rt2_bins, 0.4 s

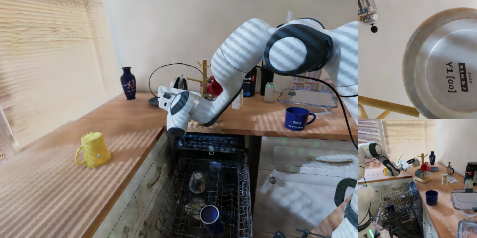R 784 81 253, 74 -56 38, 49 83 26, 15. Camera -60 605 478, 79 -46 -40, -53 -85 -7

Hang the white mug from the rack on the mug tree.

0 123 119 127 127 129 128 254
